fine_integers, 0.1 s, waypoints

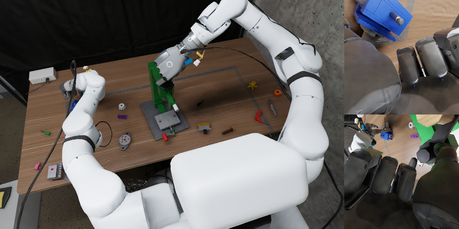R 487 -11 356, 56 10 -82, 19 -98 1, 38, tips -65 -138 233, -61 -187 234, -30 -144 134, -9 -147 131, 10 -154 122. L 706 410 72, -24 16 -96, 56 83 -1, 95, tips -74 115 223, -77 229 222, -30 153 127, -9 155 124, 10 161 115. Camera -82 119 993, 52 -14 -84, -27 -96 0
48727,-1122,35612,-29354,-2810,-9269,3825,-6468,-13839,23343,-6128,-18729,23404,-2985,-14434,13403,-907,-14698,13053,1014,-15354,12232,70636,41042,7238,-8443,-27288,-1135,9498,-7418,11464,22266,-7750,22943,22226,-2993,15326,12725,-909,15499,12373,1018,16095,11539

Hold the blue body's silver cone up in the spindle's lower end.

48722,-1122,35616,-29364,-2820,-9220,4041,-6459,-13862,23339,-6115,-18697,23398,-2985,-14434,13403,-907,-14698,13053,1014,-15354,12232,70415,41757,5987,-8223,-27072,-1372,9500,-7419,11463,22266,-7752,22948,22224,-2993,15326,12725,-910,15502,12369,1018,16096,11539
